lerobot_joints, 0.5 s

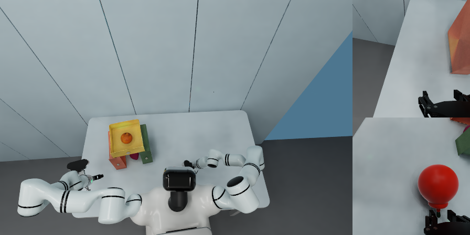R joints 40 89 -158 -92 48 35 -31, 263 -66 40, 14 41 -90, 96 17 22, 31. L joints -2 -30 148 115 -38 -19 -74, 220 457 156, 33 7 -94, 23 -97 0, 61. Camera -153 10 1371, 52 -3 -85, -8 -100 -1
{"right_j1.pos": 40.0, "right_j2.pos": 88.8, "right_j3.pos": -158.1, "right_j4.pos": -91.8, "right_j5.pos": 47.6, "right_j6.pos": 34.9, "right_j7.pos": -31.0, "right_grip.pos": 50, "left_j1.pos": -1.6, "left_j2.pos": -30.3, "left_j3.pos": 147.6, "left_j4.pos": 114.9, "left_j5.pos": -38.3, "left_j6.pos": -19.3, "left_j7.pos": -74.4, "left_grip.pos": 98}

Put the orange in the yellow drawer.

{"right_j1.pos": 39.1, "right_j2.pos": 92.4, "right_j3.pos": -157.4, "right_j4.pos": -87.5, "right_j5.pos": 47.4, "right_j6.pos": 34.7, "right_j7.pos": -33.3, "right_grip.pos": 49, "left_j1.pos": -1.6, "left_j2.pos": -30.3, "left_j3.pos": 147.6, "left_j4.pos": 114.9, "left_j5.pos": -38.3, "left_j6.pos": -19.3, "left_j7.pos": -74.4, "left_grip.pos": 100}
